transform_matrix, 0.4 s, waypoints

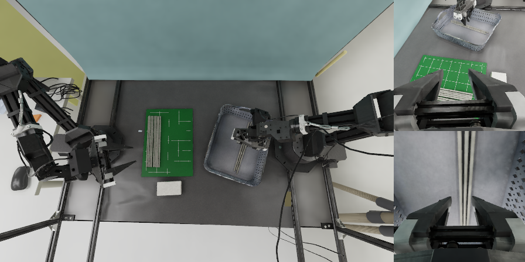R 22 -223 43, 0 1 -100, -32 -95 -1, 33. L -73 210 267, 31 -83 -46, -95 -29 -13, 39. Camera -141 -5 809, 27 1 -96, 2 -100 0
right matrix: 0.946 -0.323 -0.002 0.022 -0.323 -0.946 0.014 -0.223 -0.007 -0.012 -1.000 0.043; gripper: 0.033
left matrix: 0.027 -0.949 0.313 -0.073 -0.477 -0.287 -0.831 0.210 0.878 -0.127 -0.461 0.267; gripper: 0.039

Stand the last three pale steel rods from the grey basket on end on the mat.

right matrix: 0.944 -0.330 -0.008 0.022 -0.330 -0.944 -0.017 -0.229 -0.002 0.019 -1.000 0.033; gripper: 0.034
left matrix: 0.027 -0.949 0.313 -0.073 -0.477 -0.287 -0.830 0.210 0.878 -0.127 -0.461 0.267; gripper: 0.040
